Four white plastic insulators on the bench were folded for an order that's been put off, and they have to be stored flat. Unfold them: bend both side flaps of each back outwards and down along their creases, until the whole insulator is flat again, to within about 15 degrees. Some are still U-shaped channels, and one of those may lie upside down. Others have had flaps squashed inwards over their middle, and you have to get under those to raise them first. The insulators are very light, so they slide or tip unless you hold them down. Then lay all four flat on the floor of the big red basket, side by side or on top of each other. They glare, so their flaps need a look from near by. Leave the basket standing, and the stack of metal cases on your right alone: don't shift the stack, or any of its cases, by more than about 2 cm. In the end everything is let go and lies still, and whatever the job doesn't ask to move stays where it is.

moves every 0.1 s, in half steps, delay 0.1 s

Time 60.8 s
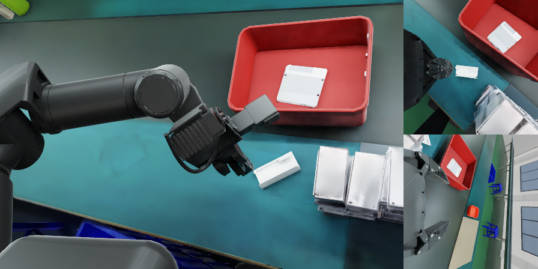C559 R544662331489559580599501513108e531651210 L441695304501600501544500410000e373597302

L496516488498508502500
L496514488498506500500
L497512492500504500500
L497510492498504500500
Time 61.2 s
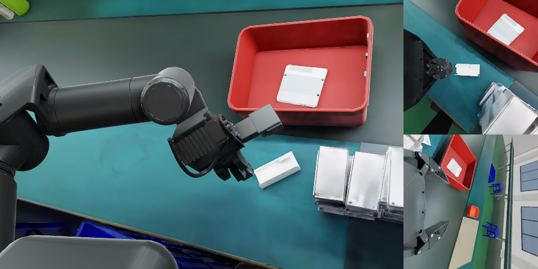C559 R544662331489559580599501513108e531651210 L441698303501600501540501408000e374599302

L497508492498504502500
L497508492500504502500
L497508494
L497506494
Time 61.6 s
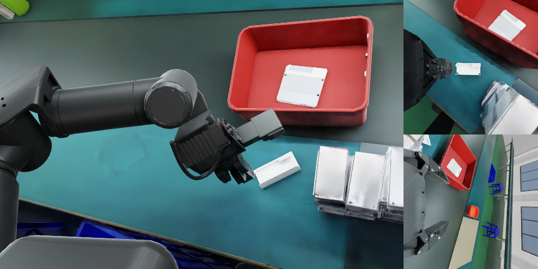C559 R544662331489559580599501513108e531651210 L440700302500600501537501407000e375600302

L497502496
L497502496
hold
hold
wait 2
